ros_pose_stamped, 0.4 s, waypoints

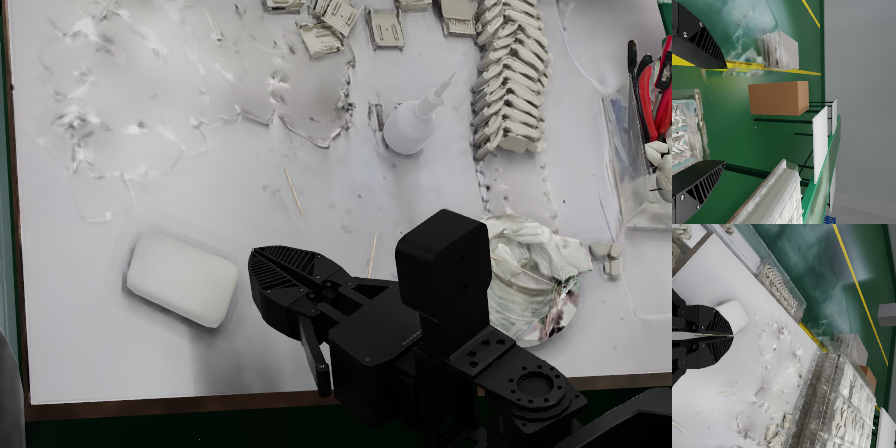R 300 -307 77, 68 44 -59, 54 -84 0, 1. L 476 213 185, 95 -19 -26, -19 -98 1, 94. Camera -1 -32 846, 37 -37 -85, -14 -93 34
right_pose: {position: {x: 0.2996, y: -0.3068, z: 0.0767}, orientation: {x: -0.856, y: -0.249, z: -0.434, w: 0.129}}
right_gripper: {position: 0.0005}
left_pose: {position: {x: 0.4763, y: 0.2132, z: 0.1851}, orientation: {x: 0.792, y: -0.074, z: 0.603, w: 0.060}}
left_gripper: {position: 0.0944}

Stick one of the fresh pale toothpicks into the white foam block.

right_pose: {position: {x: 0.3029, y: -0.2976, z: 0.0777}, orientation: {x: -0.826, y: -0.187, z: -0.511, w: 0.150}}
right_gripper: {position: 0.0000}
